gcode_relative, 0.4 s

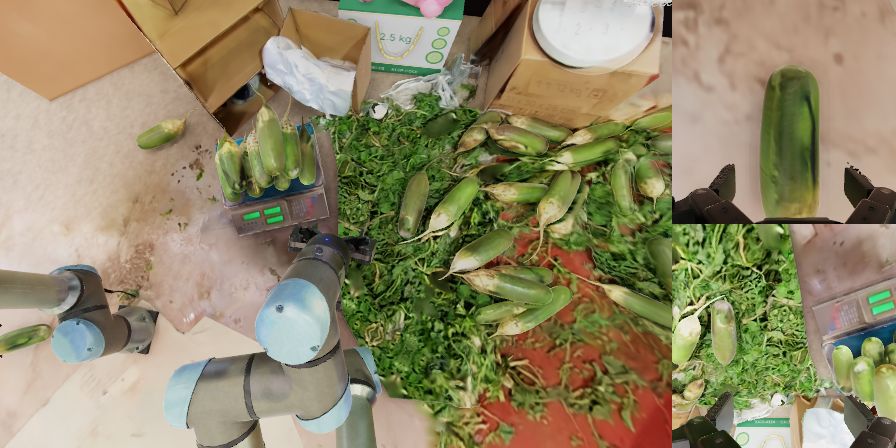R 368 -366 429, 48 -1 -88, 2 100 0, 87. L -89 667 100, 0 0 -100, -89 -45 0, 88. Camera 278 -426 1029, 17 11 -98, 16 -98 -8

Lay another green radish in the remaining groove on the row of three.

T1 G91 G1 X0.0 Y0.0 Z0.0 A0.0 B0.0 C0.0 S87.4
T2 G91 G1 X-0.4 Y-1.0 Z-5.5 A0.0 B0.0 C-0.2 S87.6
